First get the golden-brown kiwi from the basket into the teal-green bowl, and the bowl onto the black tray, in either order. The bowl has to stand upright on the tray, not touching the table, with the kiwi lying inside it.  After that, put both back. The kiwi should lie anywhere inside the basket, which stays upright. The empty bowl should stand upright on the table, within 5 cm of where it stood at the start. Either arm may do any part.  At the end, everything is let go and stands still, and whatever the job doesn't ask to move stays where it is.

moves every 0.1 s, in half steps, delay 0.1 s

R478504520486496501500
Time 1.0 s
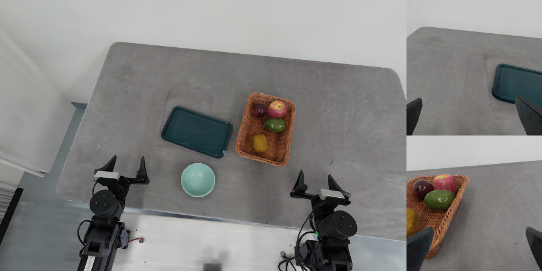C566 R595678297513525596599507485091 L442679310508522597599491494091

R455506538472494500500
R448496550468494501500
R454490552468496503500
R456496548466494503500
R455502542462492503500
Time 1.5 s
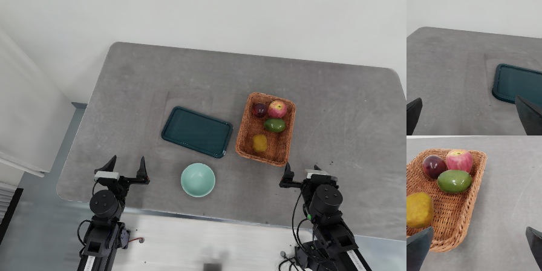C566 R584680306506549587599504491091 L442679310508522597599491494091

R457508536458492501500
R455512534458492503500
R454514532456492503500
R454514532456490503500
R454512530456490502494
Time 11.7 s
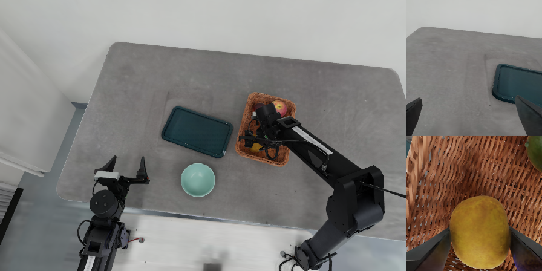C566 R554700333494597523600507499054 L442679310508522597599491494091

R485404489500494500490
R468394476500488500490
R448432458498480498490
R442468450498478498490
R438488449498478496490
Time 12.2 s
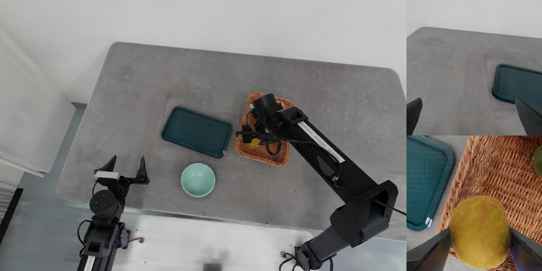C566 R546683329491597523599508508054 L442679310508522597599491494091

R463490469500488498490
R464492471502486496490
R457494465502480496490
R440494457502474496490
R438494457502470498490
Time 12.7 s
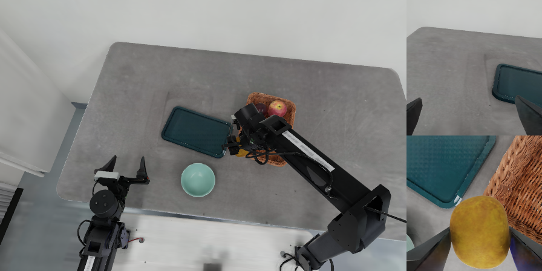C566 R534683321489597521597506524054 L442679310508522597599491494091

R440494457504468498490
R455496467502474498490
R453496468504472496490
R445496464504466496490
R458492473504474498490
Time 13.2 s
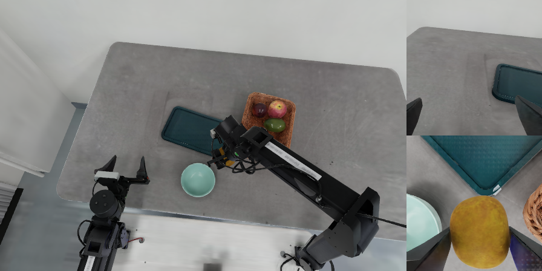C566 R521683311486597519589504546054 L442679310508522597599491494091

R458492473502474500490
R451492470504470498490
R458492473502474498490
R462492475502476498490
R466492479502478498490
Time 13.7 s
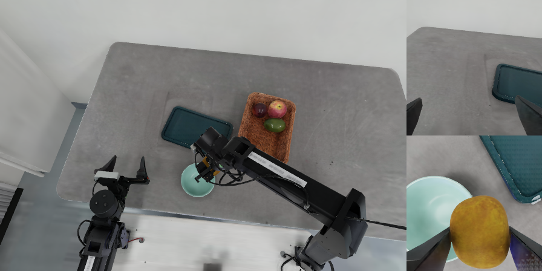C566 R510684304483597517576502564054 L442679310508522597599491494091

R462494473502476498490
R474492480502482500490
R481492485502486500490
R481492487502488500490
R479492486500488500490
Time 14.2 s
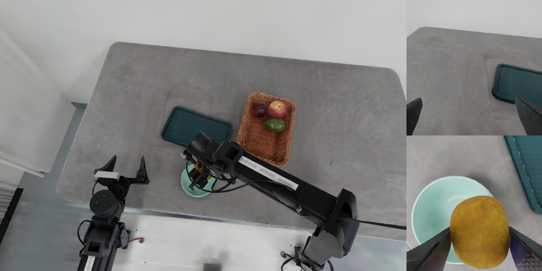C566 R503684300482597515567500575054 L442679310508522597599491494091

R483492487500490500490
R487492489500490500490
R487492489500490500490
R487492489500490500490
R487492489500492500490
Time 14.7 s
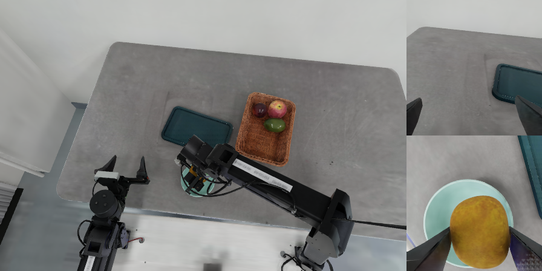C566 R499684298481597514561500580054 L442679310508522597599491494091

R491492491
R496492494
R500492496
R500492498
R500492498
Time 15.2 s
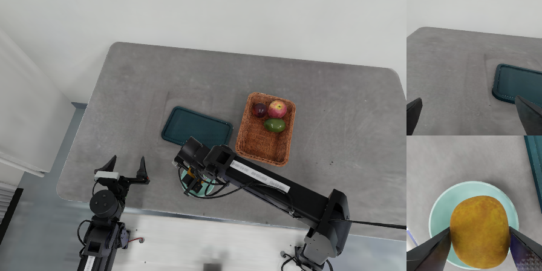C566 R498684297481597514559500581054 L442679310508522597599491494091

R500494498
R500496498
R500496498
hold
hold
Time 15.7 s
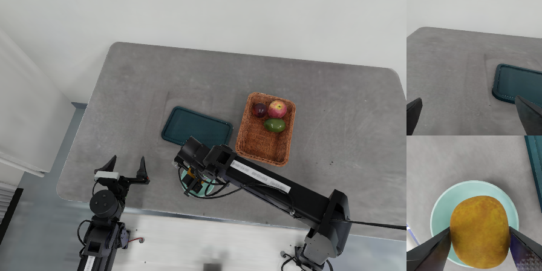C566 R498683297481597514558500581054 L442679310508522597599491494091

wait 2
R498530498
R498560494
R498554494
R496552496
R494556498
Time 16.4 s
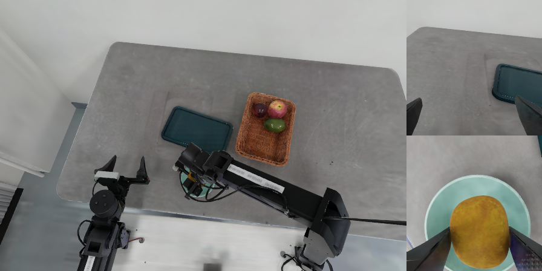C566 R498691296481597513558500582054 L442679310508522597599491494091

R498560496
R498550500
R496526502502502500514
R498514502502502500513
R500506500500502500510
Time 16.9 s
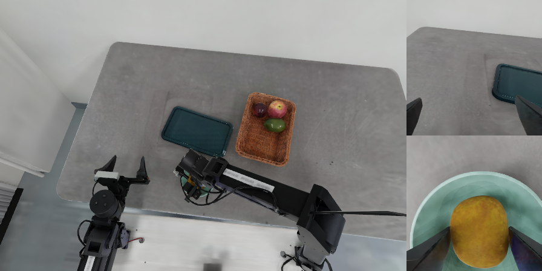C566 R497700295481597514557500582060 L442679310508522597599491494091

R502506502
R504506502
R504506502
R504506502
R504468500
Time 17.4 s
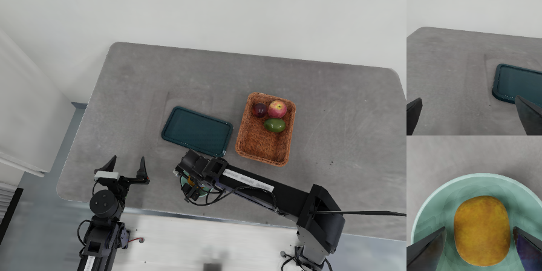C566 R497700295481597514558500582065 L442679310508522597599491494091

R502432500
R502404502
R502400500
R508442495
R507478493
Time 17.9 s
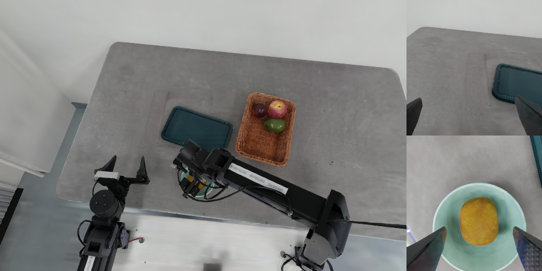C566 R497684296480597514558500581065 L442679310508522597599491494091

R506500494
hold
hold
hold
R484510479516498505484
R469522460531496510484
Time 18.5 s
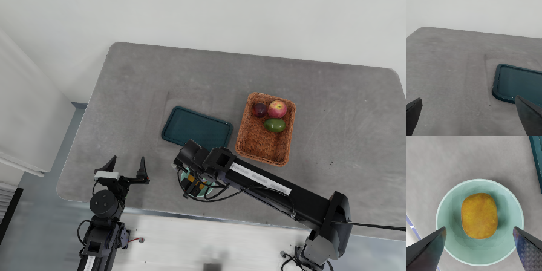C566 R498684295481597515558499581062 L442679310508522597599491494091

R454526448539494515472
R450524456544496519480
R466538479531498516486
R480548496519500511495
R493534509509504507500
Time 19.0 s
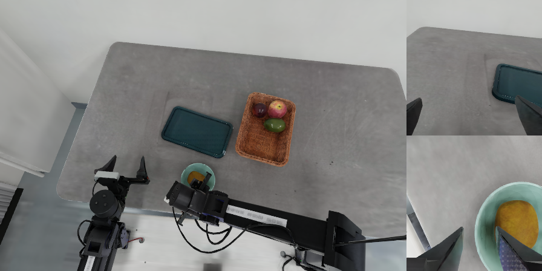C566 R490693283472589536554483583030 L442679310508522597599491494091

R497528510504502504500
R497528510
R501524508
R500510504502500502472
R496498502502500504472
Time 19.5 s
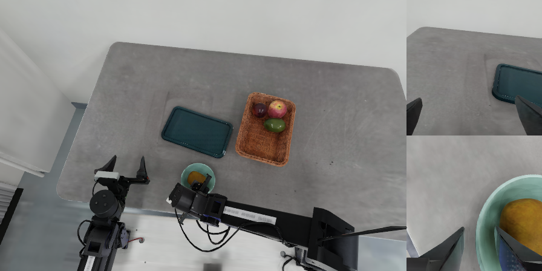C566 R490700285472588539555482581022 L442679310508522597599491494091

R496498502502500502485
R498498500500500502495
R498498500500500502495
R498500500500500502495
R498484500
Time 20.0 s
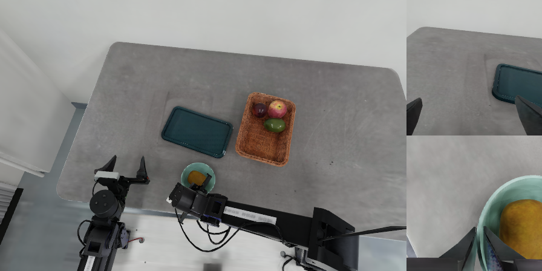C566 R490700285471587540555481581006 L442679310508522597599491494091

R498470500
R498456500
R496452502
R498468502
R500484502
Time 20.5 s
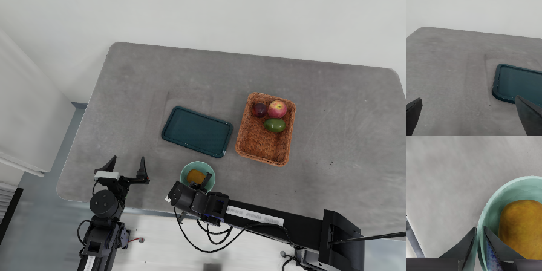C566 R490694285470587539555482582006 L442679310508522597599491494091

R502492502
R498492504
R498490504
R498492504
R498492504
R498494504
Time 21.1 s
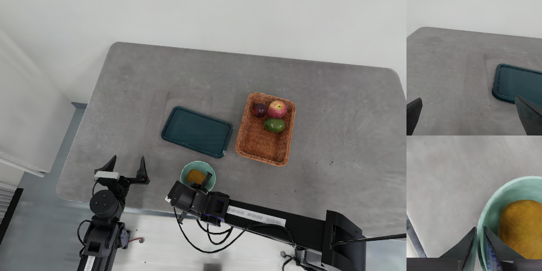C566 R490693284471587539555482582006 L442679310508522597599491494091

R500496504
hold
hold
hold
hold
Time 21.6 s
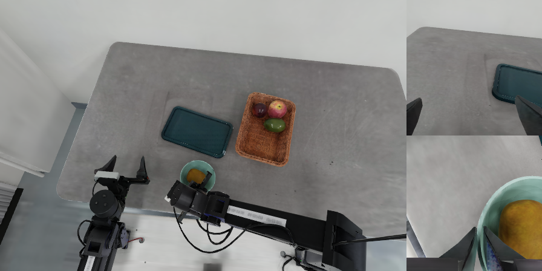C566 R490692285471587539555482581006 L442679310508522597599491494091

R498492528
R497484558500504500495
R496486556
R498492552498502498495
R494496555496500498495
R493492569498502500495
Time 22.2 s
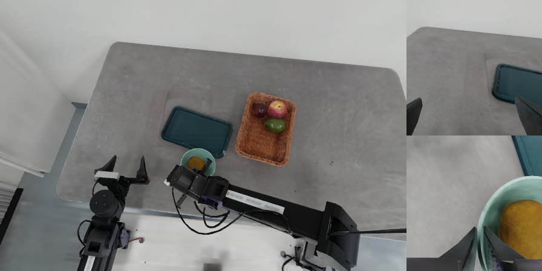C566 R489689297472587541559481579006 L442679310508522597599491494091

R498496546
R496500544498500498495
R492502553496500498495
R494500573498504500495
R498502548
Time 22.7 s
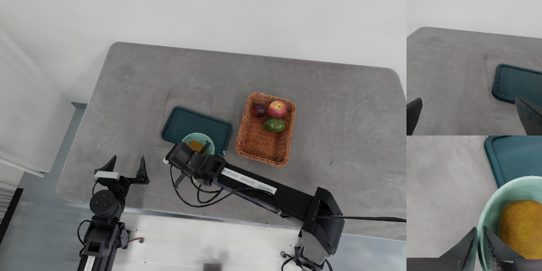C566 R489687312474587543562481576006 L442679310508522597599491494091

R494504545498500500495
R490504553496500500495
R492504573496504500495
R500506550
R498512544498500500495
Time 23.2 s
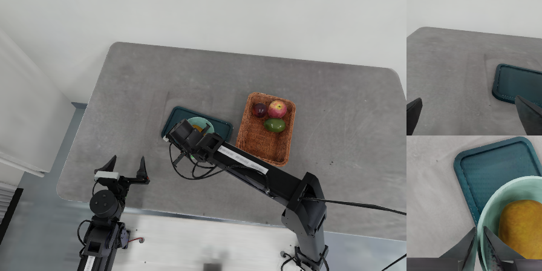C566 R488686327476587544566481572006 L442679310508522597599491494091

R490516551496500500495
R490518571498502500495
R500516546
R497536518
R492554505
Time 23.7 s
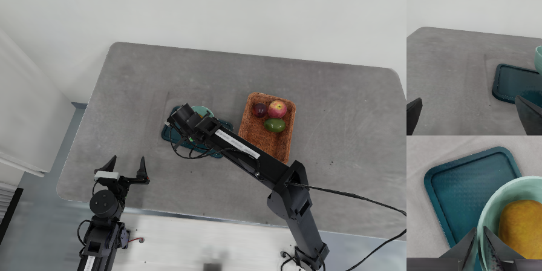C566 R488689340479587545569481570006 L442679310508522597599491494091

R490558505
R494550500
R494524500498498504523
R492512501498498504523
R494510498498498502518
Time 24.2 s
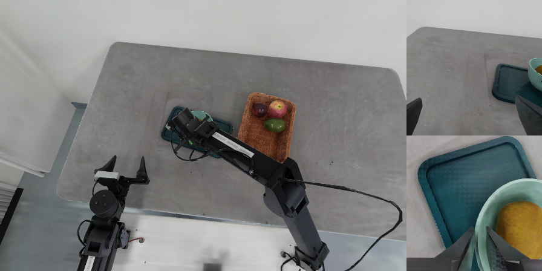C566 R488697341478587545568480571018 L442679310508522597599491494091

R498512494
R498512494
R498512494
R498510494
R495482492
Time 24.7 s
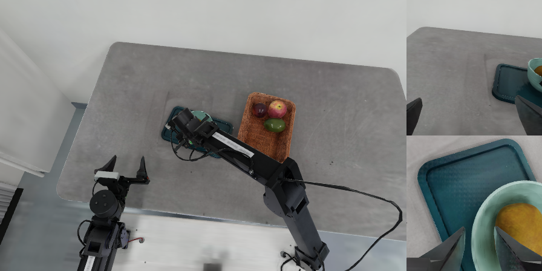C566 R487697341478587545568481571028 L442679310508522597599491494091

R493454489
R489430487
R489424487
R495452490
R504482494
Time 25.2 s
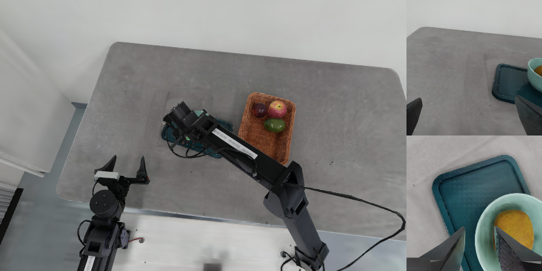C566 R485685340476587544567482572028 L442679310508522597599491494091

R506502496
hold
hold
hold
R506524502
R508550503
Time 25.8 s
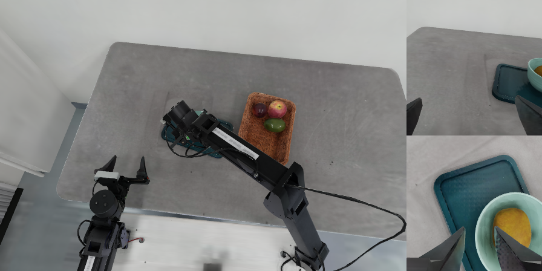C566 R485685339477587543567482572028 L442679310508522597599491494091

R508558505498502500500
R505546510
R501536510
R502536506
R498522502500500502472
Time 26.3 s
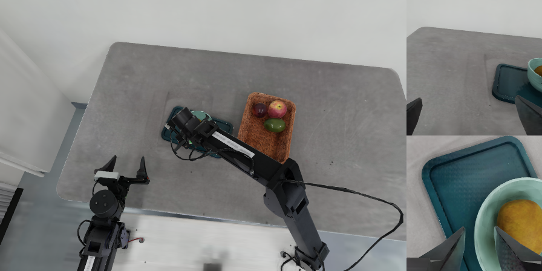C566 R488696340479588543568482571028 L442679310508522597599491494091

R496510502500498502472
R496502502500498502485
hold
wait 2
R498488498
R498472498
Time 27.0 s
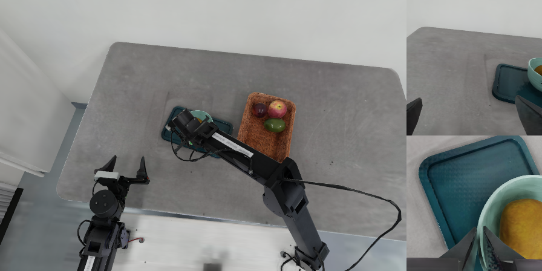C566 R488698340479587544568482571005 L442679310508522597599491494091

R498460498
R498450500
R500462504
R500474502
R500484502
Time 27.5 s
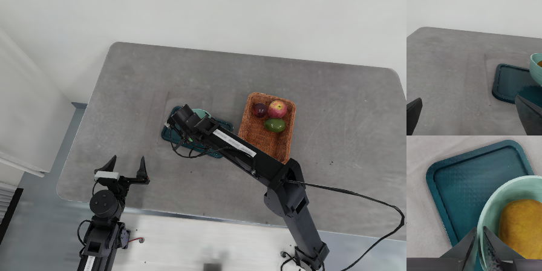C566 R487693340477588541568484572005 L442679310508522597599491494091

R500484504
R498484504
R498484504
R500486504
R500490504
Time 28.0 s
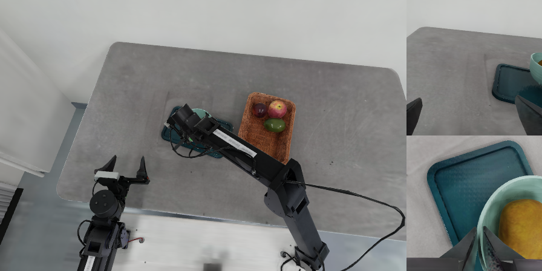C566 R487692339477588541568484572005 L442679310508522597599491494091

R502496504
hold
hold
hold
R502498470
R503494440500496500496
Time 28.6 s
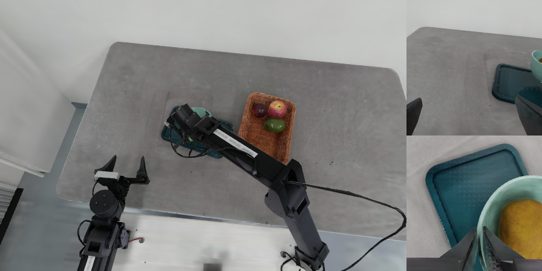C566 R488691339478588543568482571005 L442679310508522597599491494091

R497494442
R494494444500496504496
R501500438500496502496
R506498427500496500496
R498496450
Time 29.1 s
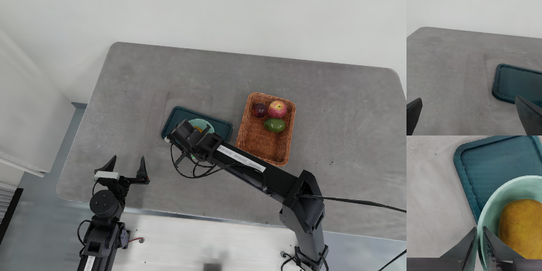C566 R489690324476588542564482574005 L442679310508522597599491494091

R498498452500498502496
R503502442500498502496
R506500425500496500496
R498498448
R500500452500498502496
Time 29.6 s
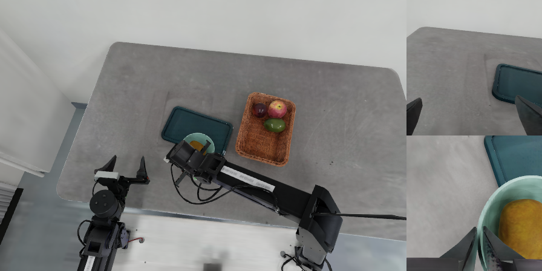C566 R488689309474588540561482577005 L442679310508522597599491494091

R506504443500498500496
R506502425500496500496
R500502448
R502506454500498500496
R506512443500498500496
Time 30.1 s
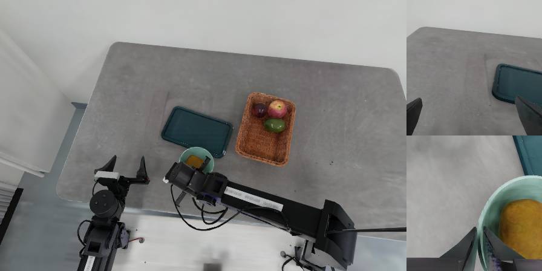C566 R489689296472587539558483580005 L442679310508522597599491494091

R506514425500494500496
R500510450
R500528480
R504548496
R506552498
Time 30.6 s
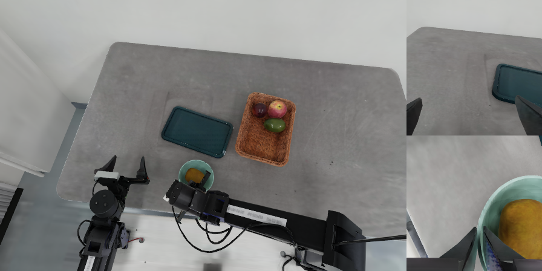C566 R489692285470587539555483582005 L442679310508522597599491494091

R502540498
R498518500500502502524
R498510500500502500524
R502506500500502498517
R504508498
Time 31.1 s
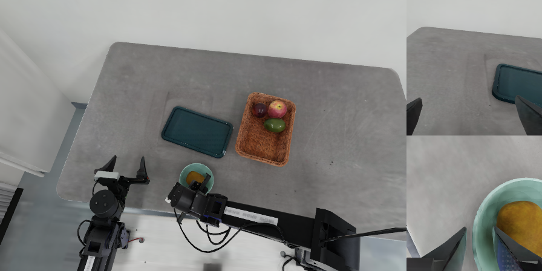C566 R489698285470587540556482581026 L442679310508522597599491494091

R504508496
R504508496
R504506496
R500478494
R495450490
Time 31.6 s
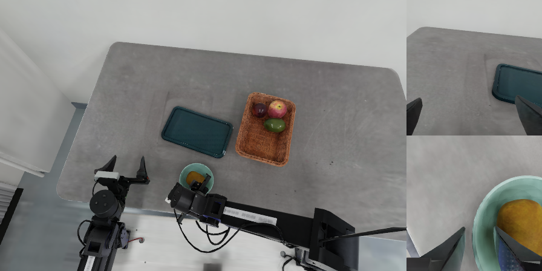C566 R490698285471587540556482581027 L442679310508522597599491494091

R504440504490502499512
R520450519481504493512
R532474530473504490522
R532490526473502488517
R528500518477500490510
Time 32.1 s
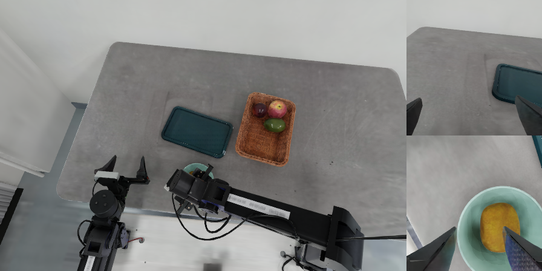C566 R491687289474592531559489580049 L442679310508522597599491494091

R519500509485500493500
R513498507488498495515
R511498507488498497515
R511498509488500497509
R511498509488500497500
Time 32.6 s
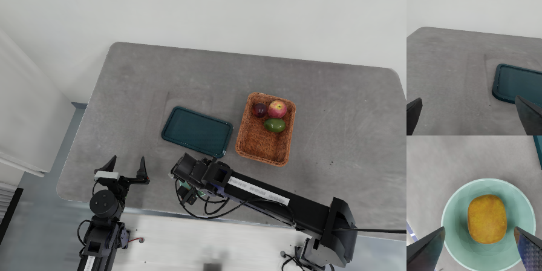C566 R495686292479595521560495580068 L442679310508522597599491494091

R511498507488500497500
R511498507490500497500
R510498505490498497500
R506500502494498496500
hold
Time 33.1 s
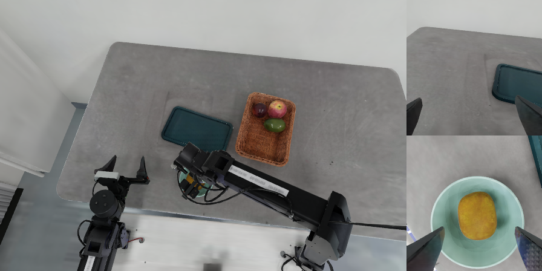C566 R497686295481597515561499579069 L442679310508522597599491494091

R500502496
hold
hold
R492526499500484500500
R484550501502470500500
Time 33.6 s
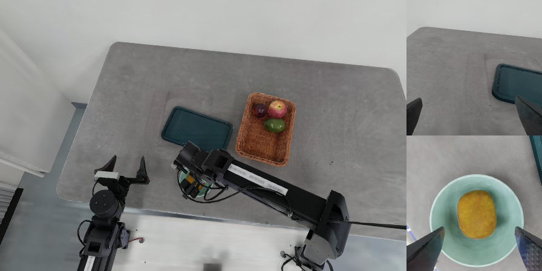C566 R498686295482597514560499580069 L442679310508522597599491494091

R486574501502476500500
R492578503502488500500
R494550504
R496536504
R496532502
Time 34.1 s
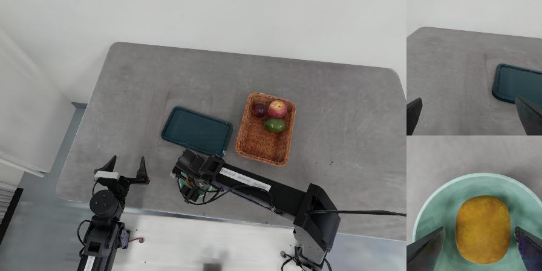C566 R496700295482597512550498587069 L442679310508522597599491494091

R500526502500500500469
R500512502500500500469
R500502502500502502481
R500502502500502502486
R500502500500500502486
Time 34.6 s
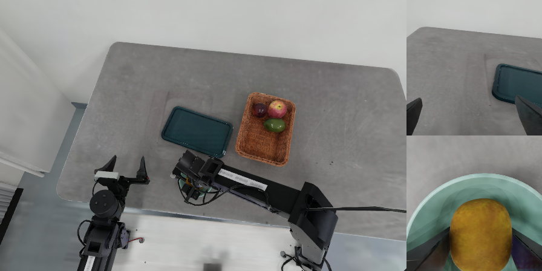C566 R496703295481597513550498587053 L442679310508522597599491494091

R500502500500500502486
R500478502
R500456500
R500428500
R500414500
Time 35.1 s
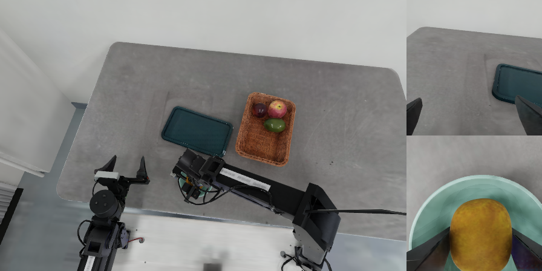C566 R495699295481597513550498587053 L442679310508522597599491494091

R504422498
R506434496
R506464496
R504486496
R502498496
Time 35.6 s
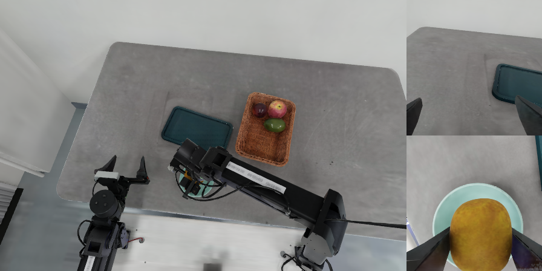C566 R495684296480597513550499587053 L442679310508522597599491494091

hold
hold
R525494514500506498490
R551488530500512498490
R553488532500512498490
R555492532502512498490
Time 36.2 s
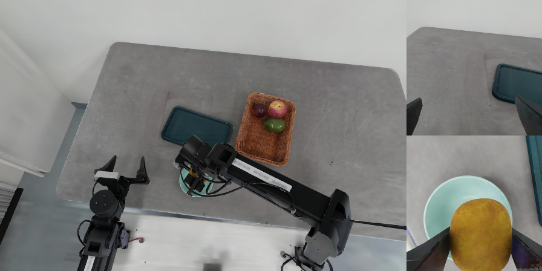C566 R501683299481597513554499584053 L442679310508522597599491494091

R559496531500512498490
R567492541502514498490
R551494530502510500490
R548496526500510498490
R555498532500510498490
